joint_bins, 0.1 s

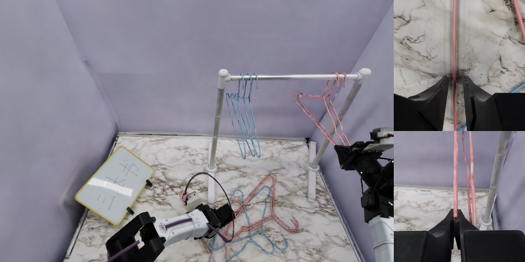R joints -26 71 70 -3 -30 -2, 395 -405 381, 100 6 -5, 6 -100 0, 4. L joints -56 108 69 -49 -32 -86, 242 61 25, 46 27 -85, 51 -86 -1, 23. Camera -47 62 896, 69 1 -72, 3 -100 1

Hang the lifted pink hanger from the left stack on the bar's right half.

128 128 128 128 128 128 51 128 128 128 128 128 128 0
